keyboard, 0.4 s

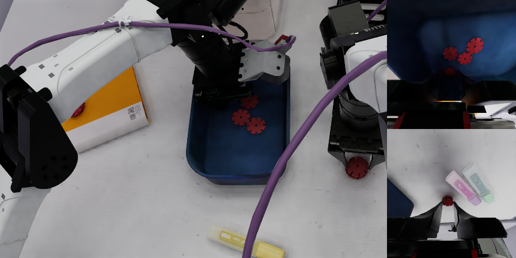R 68 663 282, 4 99 11, 97 -1 -26, 30. L -134 669 432, 24 97 -3, -17 1 -99, 41. Camera 689, -24 85 47, 96 27 0

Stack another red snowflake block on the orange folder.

R> z12 L> r1 s2 e1 x19
